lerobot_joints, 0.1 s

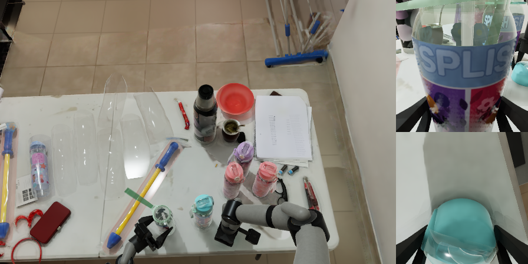R joints -56 14 -101 -72 -117 -45 -1, 329 -65 21, -1 1 -100, -91 41 1, 66. L joints -1 57 -52 -80 36 -56 -20, 350 164 91, 65 -76 -7, -76 -65 0, 65. Camera 20 31 1354, 48 1 -88, 0 -100 -1
{"right_j1.pos": -55.7, "right_j2.pos": 14.3, "right_j3.pos": -101.3, "right_j4.pos": -72.2, "right_j5.pos": -116.9, "right_j6.pos": -45.2, "right_j7.pos": -0.5, "right_grip.pos": 73, "left_j1.pos": -1.0, "left_j2.pos": 56.6, "left_j3.pos": -52.1, "left_j4.pos": -79.6, "left_j5.pos": 35.6, "left_j6.pos": -55.5, "left_j7.pos": -20.0, "left_grip.pos": 72}

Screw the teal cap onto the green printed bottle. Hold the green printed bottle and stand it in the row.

{"right_j1.pos": -55.7, "right_j2.pos": 14.3, "right_j3.pos": -101.3, "right_j4.pos": -72.2, "right_j5.pos": -116.9, "right_j6.pos": -45.2, "right_j7.pos": -0.5, "right_grip.pos": 33, "left_j1.pos": -1.2, "left_j2.pos": 56.7, "left_j3.pos": -52.2, "left_j4.pos": -79.8, "left_j5.pos": 35.8, "left_j6.pos": -55.3, "left_j7.pos": -20.0, "left_grip.pos": 33}
